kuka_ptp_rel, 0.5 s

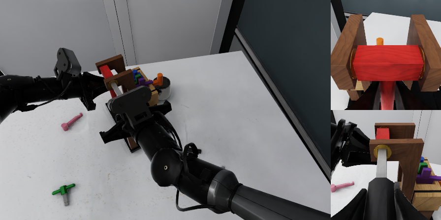R joints 45 93 -58 64 -23 -50, 386 -8 251, 87 35 -34, 37 -93 1, 26. L joints -8 124 -99 -76 57 91, 501 47 217, 34 -86 -38, -93 -36 -1, 16. Camera 81 -54 646, 57 -9 -81, -16 -99 0

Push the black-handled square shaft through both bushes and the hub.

R: PTP_REL {A1 -0.58, A2 1.15, A3 -1.37, A4 -0.32, A5 0.55, A6 0.05}
R: GRIP(0.0)
L: GRIP(0.0)
